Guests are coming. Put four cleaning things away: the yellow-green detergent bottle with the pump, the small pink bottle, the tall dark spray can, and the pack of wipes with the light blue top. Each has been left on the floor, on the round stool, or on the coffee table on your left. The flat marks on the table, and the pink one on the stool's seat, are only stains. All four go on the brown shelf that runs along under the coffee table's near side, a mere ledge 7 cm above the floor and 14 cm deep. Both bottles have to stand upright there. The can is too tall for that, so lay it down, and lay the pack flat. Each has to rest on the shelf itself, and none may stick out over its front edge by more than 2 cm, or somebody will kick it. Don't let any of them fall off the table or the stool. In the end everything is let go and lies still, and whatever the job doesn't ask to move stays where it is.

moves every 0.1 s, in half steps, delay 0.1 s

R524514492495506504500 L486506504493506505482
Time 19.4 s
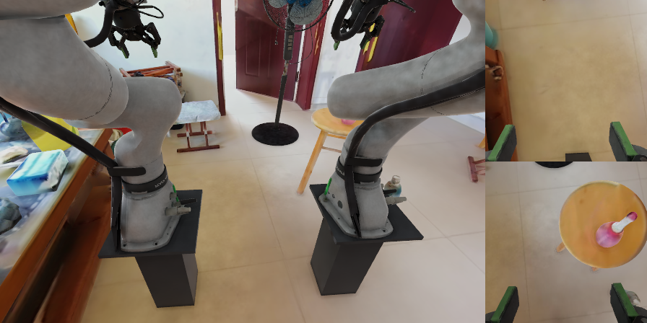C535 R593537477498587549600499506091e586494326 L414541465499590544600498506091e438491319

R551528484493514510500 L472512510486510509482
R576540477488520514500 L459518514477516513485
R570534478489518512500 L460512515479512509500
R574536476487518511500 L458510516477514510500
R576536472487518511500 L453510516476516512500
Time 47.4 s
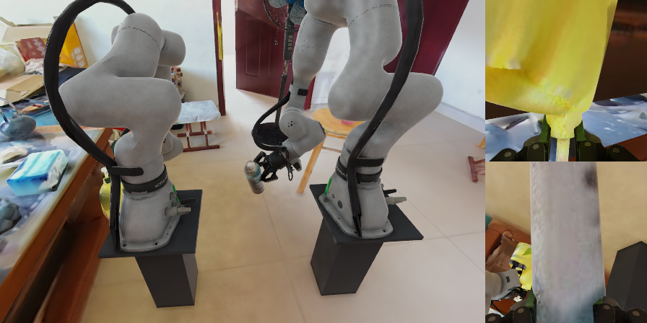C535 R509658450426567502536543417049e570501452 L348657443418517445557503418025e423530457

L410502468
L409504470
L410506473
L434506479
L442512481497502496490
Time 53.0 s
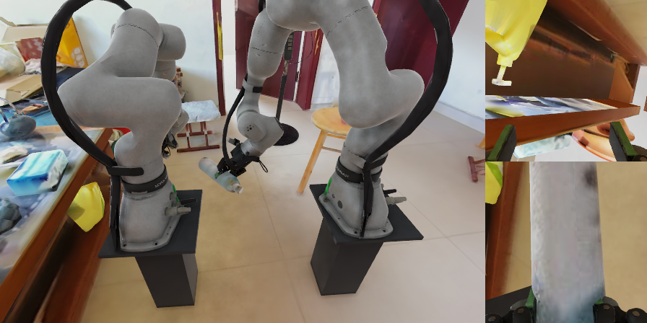C535 R472661450431573496563562546049e538504438 L381650465453536420588526461091e425525456

R453540507542456493490 L614492515529446502500
R470538509532468494490 L614492515529446502500
R486536509521480495490 L614490515529446502500
R502534510511490497490 L615488518529444502500
R510532512508494497490 L614486515530444502500
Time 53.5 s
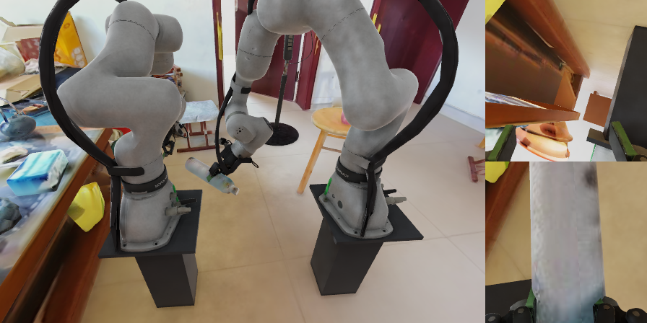C535 R465662450433574496554553565049e532505434 L396647469475548416594533491091e424520454

R511530513506496497490 L614486515530446502500
R508528511506496497490 L615486513532446503500
R505526507505496498490 L617486514531446505500
R505526507505496498490 L618484513531446505500
R505526507505496498490 L618482513531446505500
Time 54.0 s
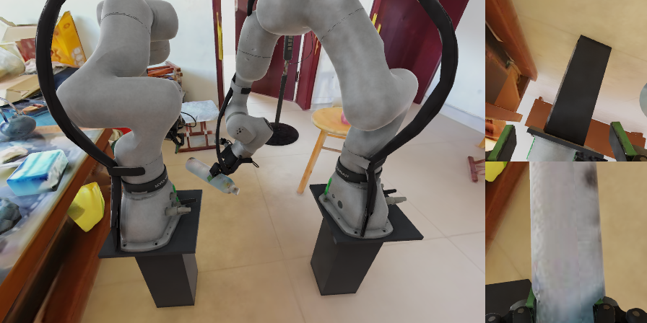C535 R466663450433574496554552566049e532506434 L413643473500561421589536527091e423511450

R505526507505496498490 L618480513531446505500
R505526507505496498490 L589486506523460503500
R506524506 L588486506523460503500
R503518504 L594490507525456504500
R499510502 L581494505520464504500
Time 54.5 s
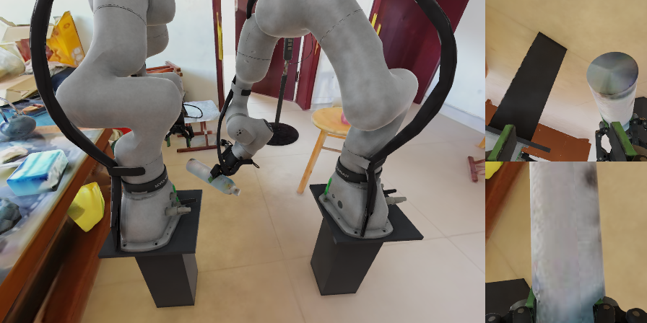C535 R467666451434575497554550568049e531508435 L430639477518573434576532557091e424500443

L585508493520466504500
L590524484520466506500
L593534479518466505500
L580552463513474505500
L566564456510482503500
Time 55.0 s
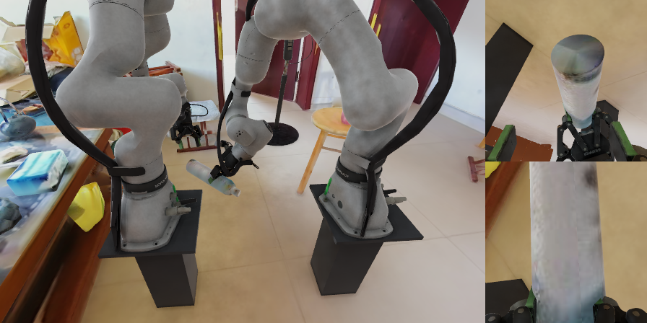C535 R466666451434575497553550568049e531509435 L443643475528579445564527572091e426495440

L556574450507488504500
L543562462505490503500
L541568465505492503500
L539570469504494502500
L541568470504494500500
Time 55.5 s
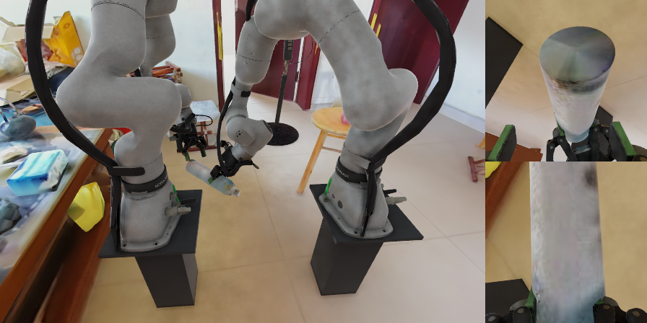C535 R466666451434575497553550568049e530509435 L449653467528580447562527574091e427497441

L539564473504494500500
L535558478504496500500
L530548482
L528540485
L528534490
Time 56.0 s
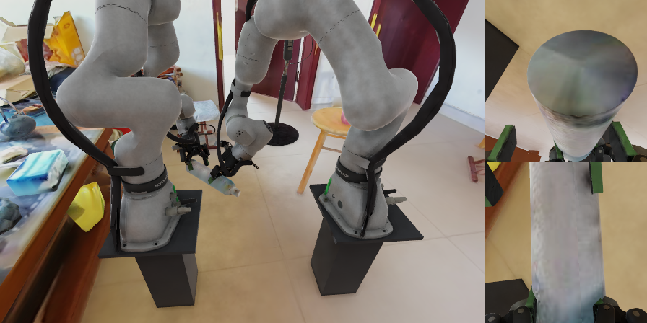C535 R466666451434575497553550568049e530509435 L452661462528580447561528574091e428501444

L527532492504496500500
L525530491505496498500
L525530491505496498500
L525530491
L523524494
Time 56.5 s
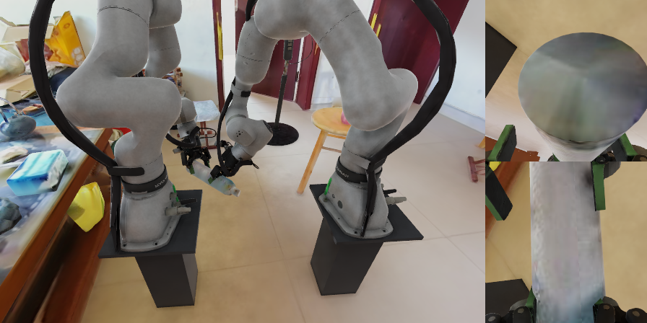C535 R466666451434575497553550568049e530509435 L453664461528580447561528575091e428503446

L522520496
L519516499
L519514499
L518514500
L518514500
L518514500
L519514499
L519514499
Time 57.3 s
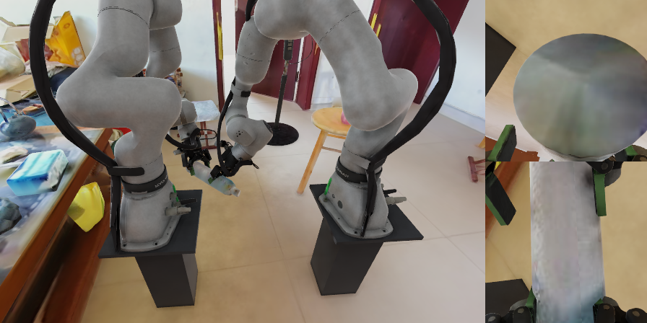C535 R466666451434575497553550568049e530509435 L453665460529580448560527575091e428504446

L517512498
L514510499
L512508499
L512508499
L512508499503500499460
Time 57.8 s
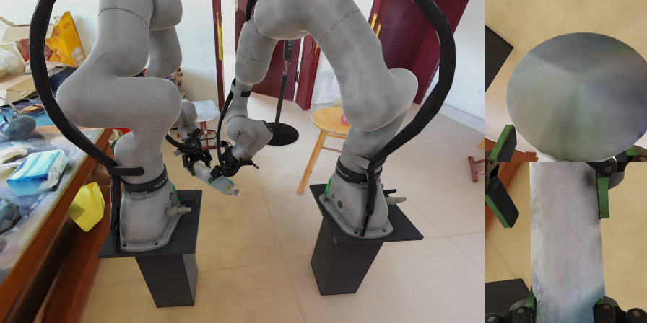C535 R466666451434575497553550568049e530509435 L454665460529580448560527575091e428504446

L512508499503500499460
L512508499502498501460
L512508499502498501460
L512508499502498501460
R503498506 L509508496502500501460
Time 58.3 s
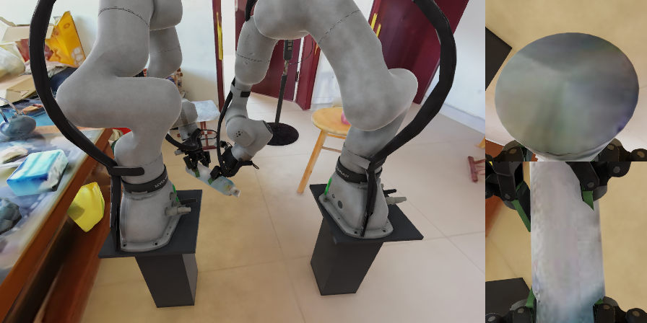C535 R466666450434575496553550568049e530509435 L454665461529581449560526575054e429504446

R503498508 L507508495500498500460
R503498508 L507508495500498500460
R503498508 L507508495500498500460
R503498508 L507508495
R503498508 L507508495
R503498508 L507508495
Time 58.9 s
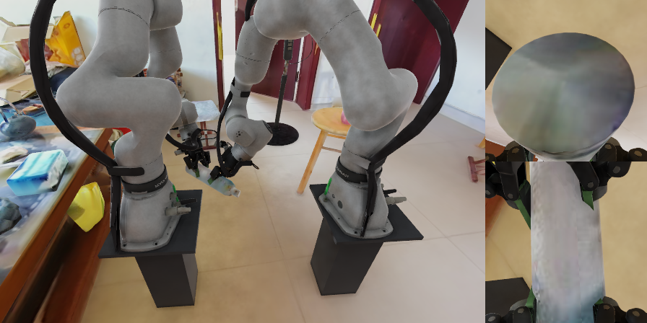C535 R466666450434575496553550569049e530509434 L455665461529581449560526575052e429504446

R503498508 L507508495
R501498507 L506508494
R498498508 L505506496
R495496509 L502504496
R495496509 L500504496
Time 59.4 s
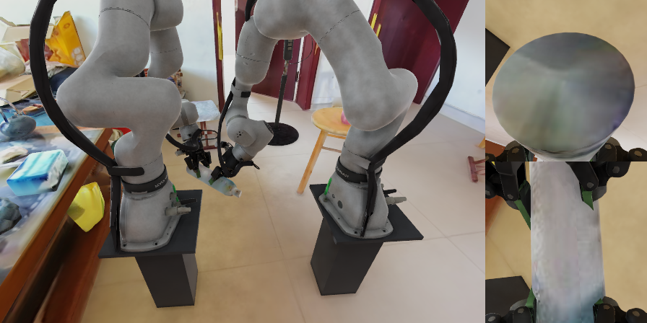C535 R467667450434575496553550568049e530508434 L456666461530581449560525576052e429505447

R493496510 L500504496
R493496510 L500504496
R493496510 L499504497
R493496510 L500504496
R493496510499502502540 L499504497
R493496510499502502540 L499504497
R493496510499502502540 L500504496
R497502501498502499535
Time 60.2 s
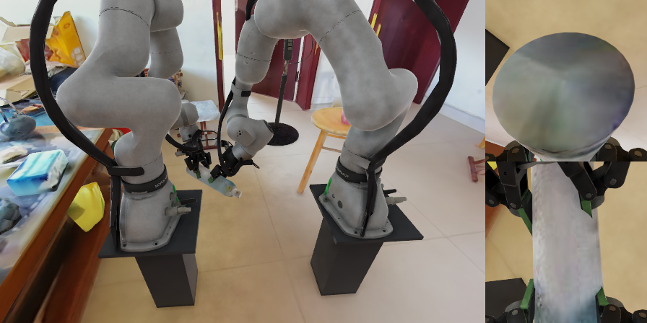C535 R466664453433574498553550568065e531508435 L455668460530581449560526576052e429505447

R501514485496500498526 L500490504
R503522477495498497517 L501482512
R504522475496498495508 L501478514
R504522475496498495500 L501478514
R504522475496498495500 L501478514
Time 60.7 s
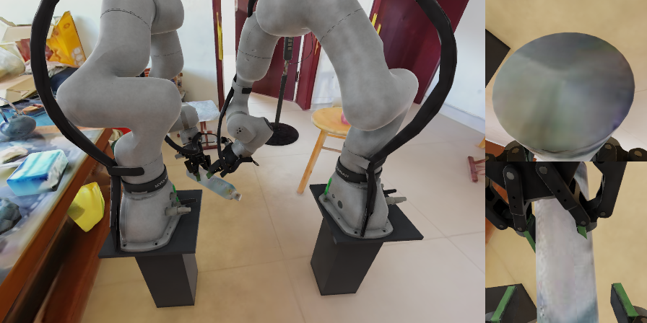C535 R466663454433574499553550568091e532507435 L455669459530581449560526576052e429507448

R504522475496498495500 L501478514
R504522475496498495500 L501478512
R504522475 L502480510
R504522480 L503482504
R502518488 L501486498
R503514495 L502488496
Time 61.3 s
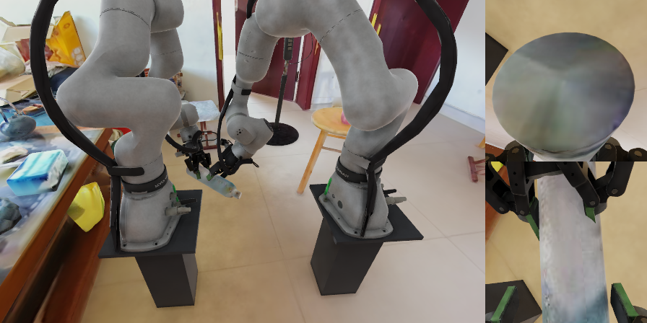C535 R466665452433575497553550568091e531507434 L455668461530581450560525576052e429506447

R501510498 L501490494
R521488500 L501490494
R540466501 L501490494
R553450503 L501490494
R568432504497502501500 L501490494
R579422505495504502500 L500490496
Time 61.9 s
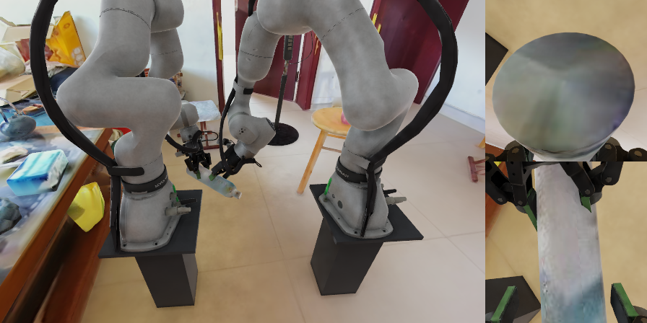C535 R471662451434575497555550567091e534503434 L455668461530581450560525576052e429506447

R579422501492506503500 L501490498
R585428497486512504500 L473496508
R589436490479520505500 L443502518
R581448488477520506500 L429506523
R577460487475522505500 L409510522499504502490
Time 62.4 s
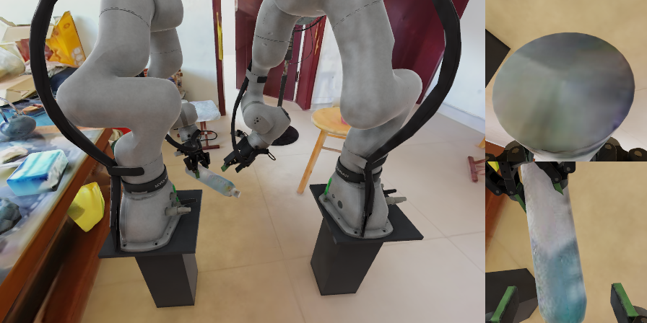C535 R486653452435576498561555557091e543494433 L452667462530581450558526577052e428505447

R570468487474524507500 L399516519498508504490
R560474489474524507500 L403518512495510504490
R556478489474524507500 L402526498494516508490
R555480491474524507500 L401532486490518511490
R554480492474524507500 L402536475488520514490
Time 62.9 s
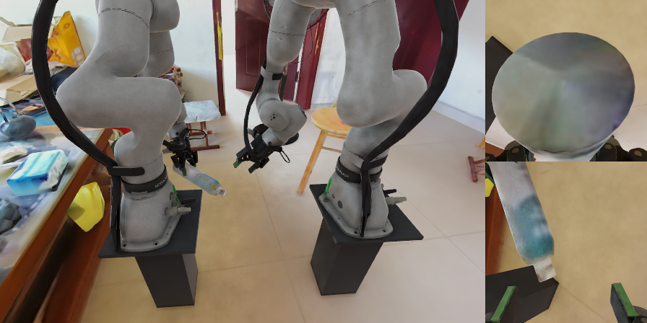C535 R498651451433575497568562539091e550490434 L437667464525581448559530575052e426506447

R555480495474526507500 L402540464485524519490
R556480496472528506500 L404540454483528523490
R554480497474526507500 L414538452482526525490
R554480497474526507500 L415538451481526528490
R556480498474528507500 L413536447480528530490
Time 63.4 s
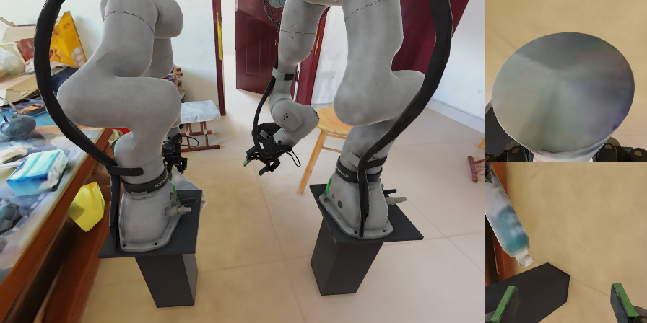C535 R508650449432573496572568516091e556488436 L422671456510579439563542565052e428510450

R549480497475526505500 L415534451481526528490
R551480498474526507500 L412534449481528528490
R552478496472528506500 L407534449480528530490
R548480498474526507500 L413532452481526528490
R551480498474528507500 L409532450481526528490
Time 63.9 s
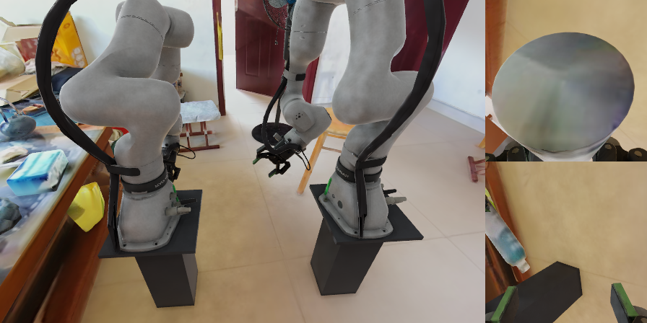C535 R518650448431572497572569491091e562488438 L409674447489572432563558551052e435516452

R553480499474528507500 L405532448480528530490
R548480498477526506500 L408530451481528528490
R551480498474526507500 L407532449481528528490
R553480499474528507500 L404532447480530530490
R550480499474526507500 L406532450482528529490
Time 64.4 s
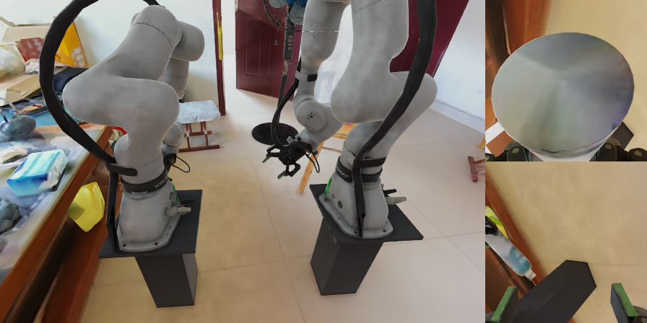C535 R528649448429571497568566468091e568487439 L396677438470562428558572537052e442524455

R550480499477526506500 L406532446482528529490
R547480500477526506500 L406534442483528527490
R548480498475526505500 L404536438482530526490
R550480499474528507500 L405536432483528523490
R554480501474528507500 L406536425484526521490
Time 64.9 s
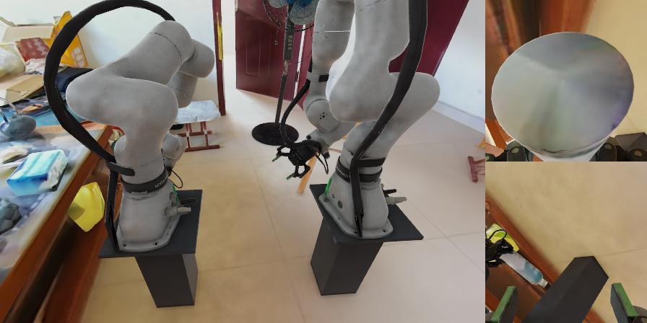C535 R538649447428570498559559445091e574487440 L382681426450547427548585522052e450537456

R556482500476528508500 L410536423485526519490
R540482501483520507500 L427528441490520515490
R542482502484520505500 L434524436489518512490
R546482499479522505500 L437522431490518511490
R555482499477524506500 L435522418490518511490
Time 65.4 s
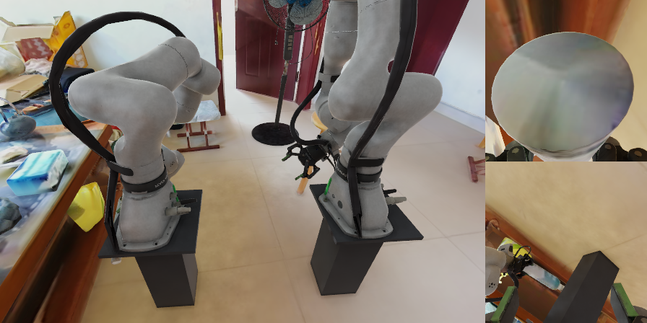C535 R547648446428569500549551430091e580486441 L373685415441538429542590514052e454550456

R542482502484520505500 L443518432492516507490
R549480501484522505500 L446516422493514505490
R556478500481522506500 L449516417494512503490
R566478499478526504500 L449516403494512503490
R553478503484520505500 L456510420492512503490
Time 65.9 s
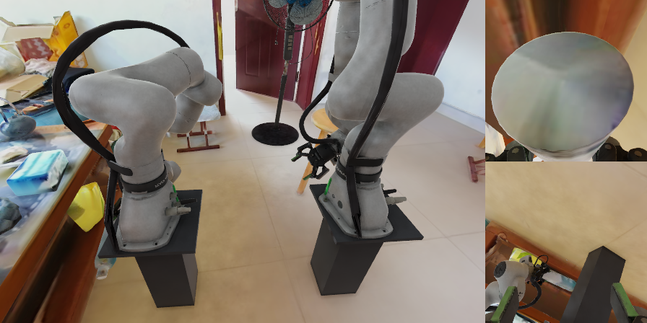C535 R556648445427569501539543419091e584486441 L368688404438535430539591512052e455557455

R560476502484522505500 L457510414493510501490e489550494
R568476500484522505500 L459512411494510499490e488552493
R583474501480526503500 L460514400496508500490
R566476503486522504500 L467512412495506497490
R570476505486520504500 L468514406495504497490
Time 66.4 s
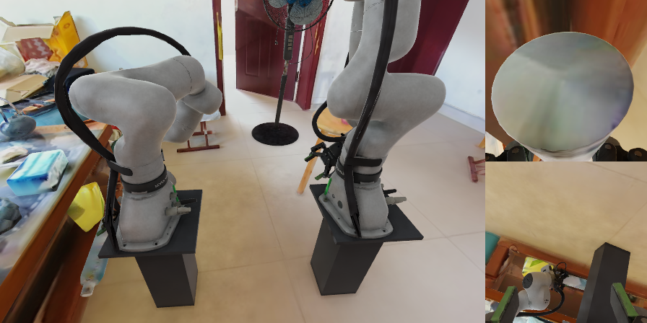C535 R571646444428569504526532409091e591485439 L363691390435534432537592510052e455565454

R574474505486520504500 L468516402495504497490
R588474506485522503500 L467518392495504497490e474564489
R574478510489518503500 L471514405493504496490e473554490
R578476512492518503500 L472514404493504496490
R583476510490516502500 L473516402494502494490
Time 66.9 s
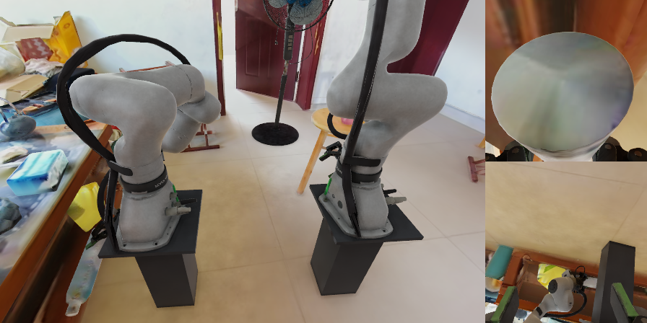C535 R584644443428570507515525404091e597484436 L359693377434533432537593510052e453573452

R593474508490518502500 L469516396494502494490
R577476509493514501500 L474512407494502494490e448546495
R581476509493514501500 L472512408494500494490
R585474506493514501500 L467516412494498494490
R596474508490516502500 L465518412496498495490
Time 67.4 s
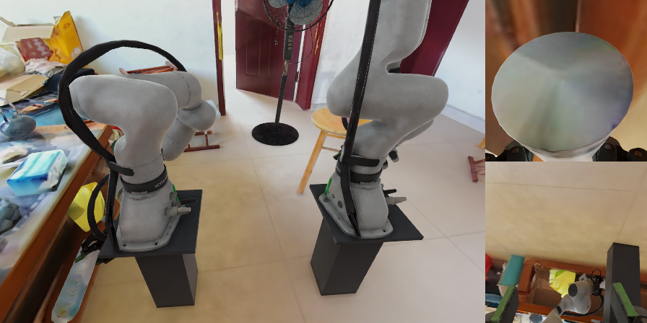C535 R597642443430571509507519402091e602483434 L356695367433533433537592509052e447578451

R579476508493514501500 L469516422496496495490
R583476505493514501500 L470516421495496497490
R587476503493514501500 L471516422493498496490e372512489
R598474502490516502500 L471516417493502496490
R582478503492514503500 L482516427494500494490
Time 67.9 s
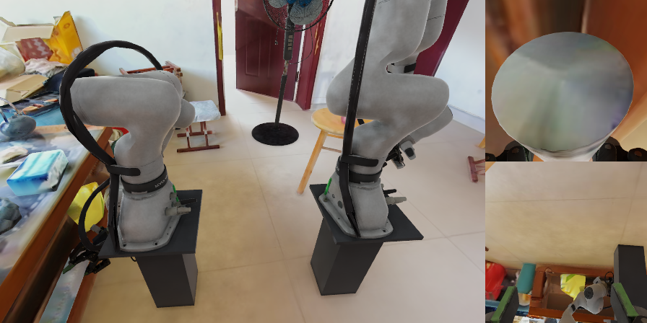C535 R613639443433573513497514401091e606483431 L349696357433533433536593510052e425579453

R586480500490514502500 L488520428494498494490e395512476
R590482498490514502500 L490522429494500494490e398512471
R599482496488514501500 L489524426495500493490
R584486495490510502500 L499524434495498493490
R588488492487510502500 L503524438493498492490e413510463
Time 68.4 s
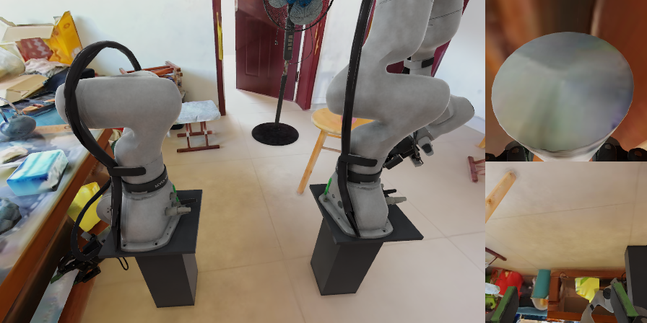C535 R626635444435574517487512401091e609483429 L344698351433532433535593510052e411579450

R591490490486512501500 L505526444493500492490e420512462
R598490491486512501500 L508530446494500490490
R584492490487510502500 L514528448496498491490
R578492489487508502500 L516522457496500491490e435502465
R569494489487506502500 L521516461495502493490e436498466
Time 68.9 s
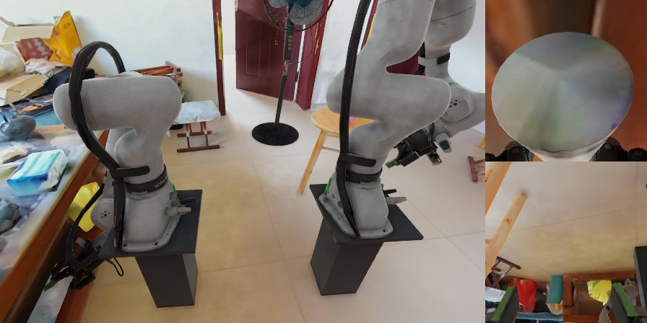C535 R641633444438576520478507403091e613484429 L341701347433532433535593509052e399579446

R563494488489506503500 L526514464496500491490
R556494489489504503500 L527512467496496491490
R549496488491504504500 L525510470496496491490e443486470
R542496488491502504500 L525508475496498491490e442486469
R538498488492500503500 L528508472495498488490
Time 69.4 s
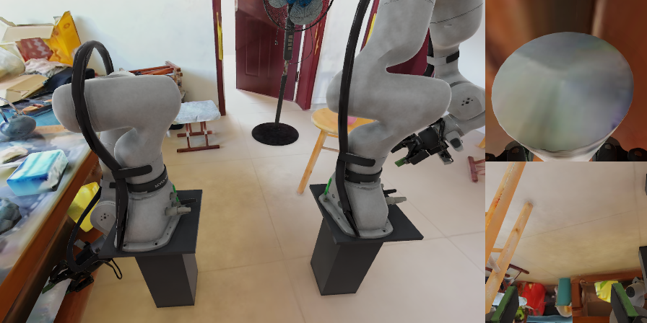C535 R649631444439576521473504404091e616486430 L340702346432531433534594509052e392577443

R535498489492500503500 L529510470495496488490
R533496488492500503500 L529508470495498488490
R533496488492500503500 L528508472495498488490e448488466
R529496488494500503500 L530508473495500488490e444486464
R522498489494500503500 L533510472495498488490
